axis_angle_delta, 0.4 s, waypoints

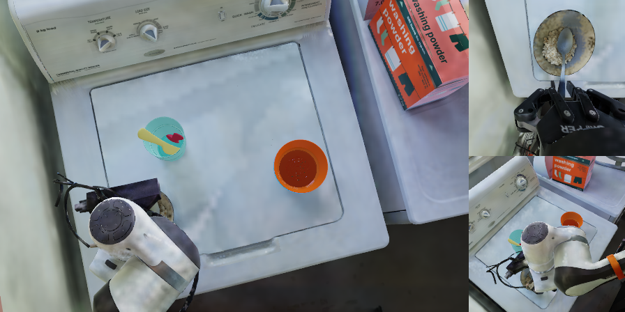R 483 343 87, -15 4 -99, -1 -100 -3, 34. Camera 485 161 1155, 14 -3 -99, -22 -98 0

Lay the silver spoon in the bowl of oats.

position: -0.2 -0.9 3.8; rotation: -0.04 0.39 -0.92 0.4; gripper: 4.4
